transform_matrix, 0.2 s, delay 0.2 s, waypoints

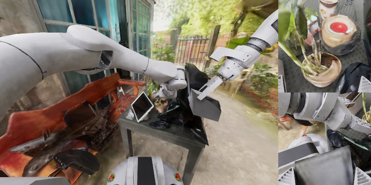R 209 -276 308, 12 52 -85, 86 -48 -17, 94. L 403 -148 172, 70 -5 -71, -8 -100 0, 119. Base. Camera -239 23 548, 89 1 -45, 0 -100 -2
right matrix: 0.495 0.861 0.115 0.209 0.711 -0.478 0.515 -0.276 0.499 -0.174 -0.849 0.308; gripper: 0.094
left matrix: 0.709 -0.076 0.701 0.403 -0.056 -0.997 -0.052 -0.148 0.703 -0.002 -0.711 0.172; gripper: 0.119
base: 0.000 0.000 0.000

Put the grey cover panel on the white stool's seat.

right matrix: 0.503 0.856 0.120 0.209 0.706 -0.487 0.515 -0.277 0.499 -0.174 -0.849 0.307; gripper: 0.084
left matrix: 0.702 -0.073 0.709 0.385 -0.049 -0.997 -0.054 -0.149 0.711 0.003 -0.703 0.205; gripper: 0.120
base: 0.000 0.000 0.001
